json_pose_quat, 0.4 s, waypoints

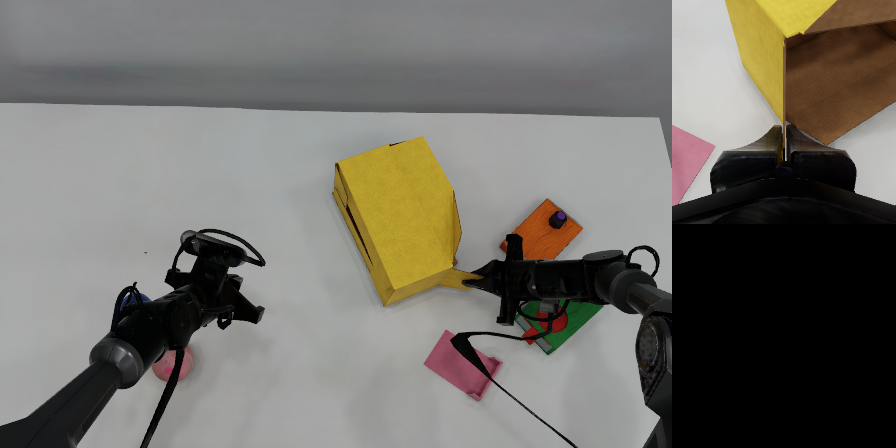R 381 -184 81, 20 69 -69, 98 -17 11, 3. L 337 191 173, 52 -24 -82, 40 92 -1, 0. Camera 37 43 1065, 41 0 -91, 2 -100 1
{"right": {"position": [0.381, -0.184, 0.081], "rotation": [0.212, -0.690, -0.609, -0.329], "gripper": 0.003}, "left": {"position": [0.337, 0.191, 0.173], "rotation": [0.291, 0.193, 0.934, -0.067], "gripper": 0.000}}

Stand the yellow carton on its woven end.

{"right": {"position": [0.402, -0.195, 0.111], "rotation": [0.130, -0.576, -0.717, -0.371], "gripper": 0.000}}
